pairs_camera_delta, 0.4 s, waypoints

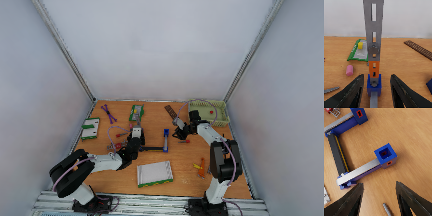R 87 168 897, -65 30 70, 48 -55 69, 46. L -148 148 865, 5 -57 82, 100 4 -3, 38. Camera 895, 0 -63 -77

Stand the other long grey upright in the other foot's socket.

R: position x=+128 y=-12 z=-3 rotation rx=-11.7 ry=+31.1 rz=+20.6 grip=-1 | L: position x=+11 y=+26 z=-12 rotation rx=-10.1 ry=+1.8 rz=-15.3 grip=+1
